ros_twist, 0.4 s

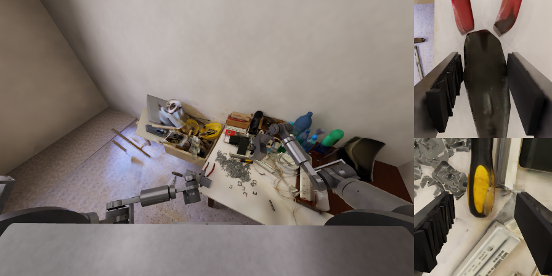R 623 -324 82, 3 17 -98, 99 -16 0, 44. L 461 27 45, 38 -18 -91, -42 -91 0, 31. Base. Camera 63 0 952, 64 0 -77, 1 -100 0

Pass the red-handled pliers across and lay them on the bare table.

right_twist: {linear: {x: 0.001, y: -0.001, z: 0.000}, angular: {x: 0.00, y: 0.00, z: 0.00}}
right_gripper: {position: 0.043}
left_twist: {linear: {x: 0.004, y: 0.004, z: -0.052}, angular: {x: 0.01, y: -0.01, z: 0.00}}
left_gripper: {position: 0.053}
cmd_vel: {linear: {x: 0.000, y: 0.000}, angular: {z: 0.000}}
